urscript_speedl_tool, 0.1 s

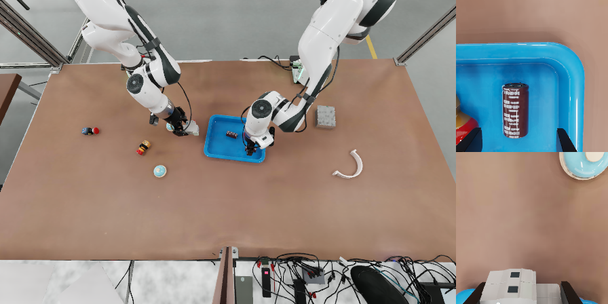R -227 823 417, 27 96 0, -1 0 100, 68. L 103 873 332, -1 100 -1, -15 -1 -99, 72. Camera 948, -1 94 33, 100 1 0

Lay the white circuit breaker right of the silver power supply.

speedl(in_tool([-0.261, 0.089, 0.075, 0.00, 0.00, 0.00]), a=5) # right
rq_move(174) # right
speedl(in_tool([-0.203, -0.170, -0.107, -0.06, -1.01, -0.29]), a=5) # left
rq_move(0) # left
